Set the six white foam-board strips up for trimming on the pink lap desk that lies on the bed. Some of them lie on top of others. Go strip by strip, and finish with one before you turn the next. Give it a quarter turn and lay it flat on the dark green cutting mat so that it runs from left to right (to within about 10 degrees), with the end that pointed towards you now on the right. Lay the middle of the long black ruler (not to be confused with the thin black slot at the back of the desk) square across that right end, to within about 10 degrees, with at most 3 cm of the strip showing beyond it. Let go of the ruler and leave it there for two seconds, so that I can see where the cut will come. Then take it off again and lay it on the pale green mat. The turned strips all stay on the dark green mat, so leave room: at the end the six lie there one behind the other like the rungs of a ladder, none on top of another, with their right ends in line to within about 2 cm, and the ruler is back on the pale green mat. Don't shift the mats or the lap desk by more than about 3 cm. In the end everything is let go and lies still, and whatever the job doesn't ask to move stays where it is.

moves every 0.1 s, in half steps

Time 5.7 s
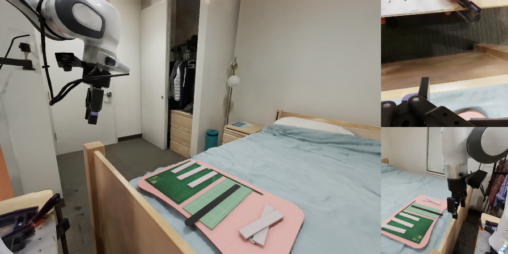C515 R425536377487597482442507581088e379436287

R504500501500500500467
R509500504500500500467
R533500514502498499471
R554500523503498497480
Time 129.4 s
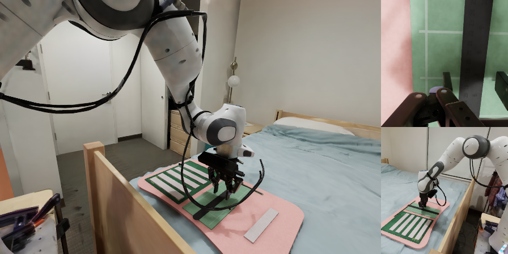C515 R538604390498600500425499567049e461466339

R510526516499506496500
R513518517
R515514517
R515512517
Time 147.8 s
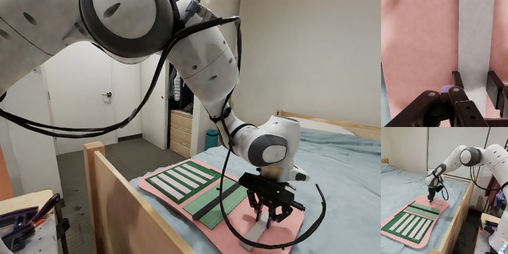C515 R568607362500600500431500573030e473478328

R496502499500500500470
R496490499500500500470
R496476499500500500470
R493454506500496500490
R489432513500492500490
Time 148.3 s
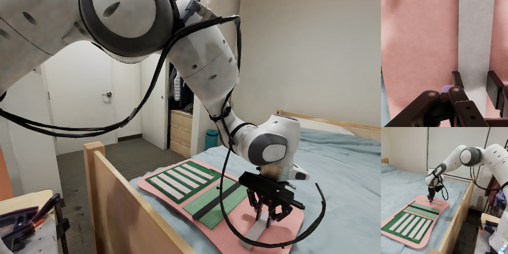C515 R567606363500600500431500573030e472477329

R472422543500476500490
R456422568498460501490
R433444599498440499490
R420464617495428497490
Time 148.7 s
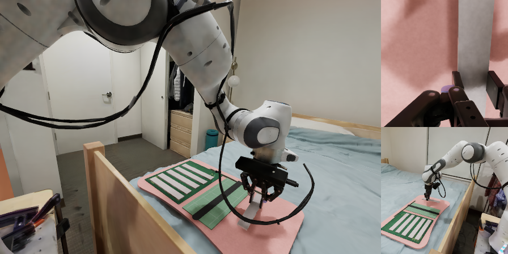C515 R563597376499600503420498560030e469473330

R412480625495420497490
R412488627495416497490
R418490626495416495490
R423488622495416495490
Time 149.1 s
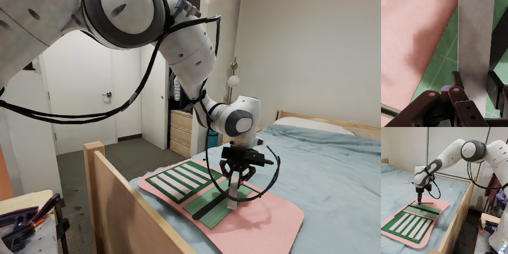C515 R549596399498600502403498526030e466472337

R427490623495416495490
R432492624495414495490
R437494629497414495490
R443496635497416495490
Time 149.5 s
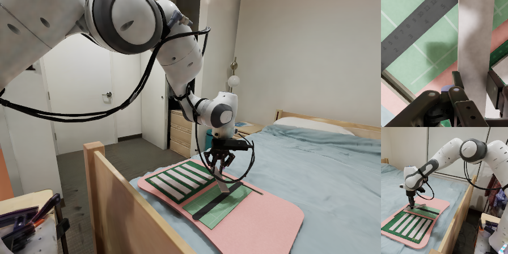C515 R535595419498600501401498486030e463473343

R448500638498416494490
R449504642498416494490
R453506641498416494490
R455506641498418494490
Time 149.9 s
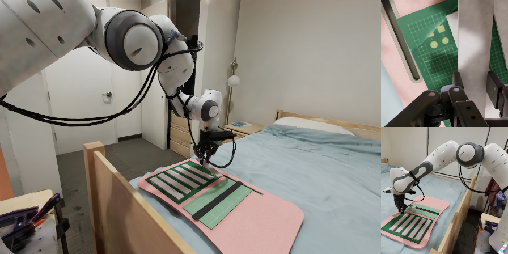C515 R523594440497600501414498449030e461479351

R468516618498432494490
R482524596498444494490
R501540558498462494490
R515552531498474494490
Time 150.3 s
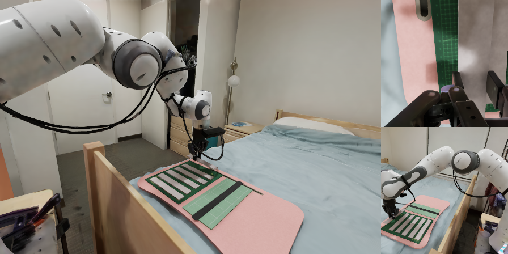C515 R516598453497600500428498431030e459487359

R523556515498484494490
R523554508498488494490
R521544509500490494490
R520534511500490492490
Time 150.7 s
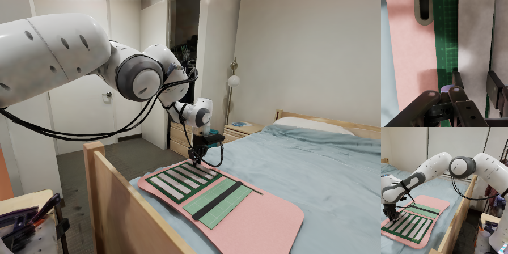C515 R516606453496600500429497430030e460494360

R520520513502490491490
R521510515502488491490
R518504514502488491490
R518504514502488491490
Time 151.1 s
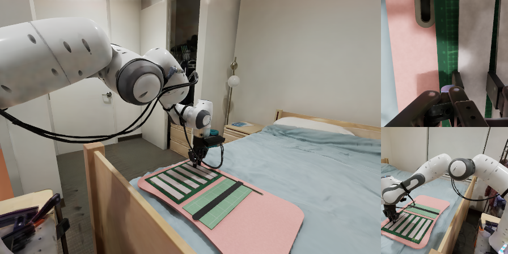C515 R517607453496600500429497429030e460495360

R516504512502490491490
R516504512502490491490
R513504511502492491490
R510502508500494494490
